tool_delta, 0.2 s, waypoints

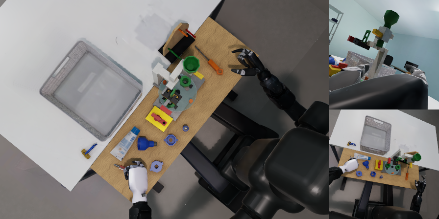R 270 1182 308, -90 -38 -22, -5 -40 91, 61, tips -31 85 163, -35 162 176, -32 94 110, -52 98 108, -68 101 103. L -135 1303 -109, -56 79 26, 32 -8 94, 39, tips -7 107 160, -6 169 167, 9 105 109, 27 109 111, 48 115 108. Camera 1351, 0 99 10, 100 0 0

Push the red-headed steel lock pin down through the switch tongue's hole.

R500500500 L491484506502508507499
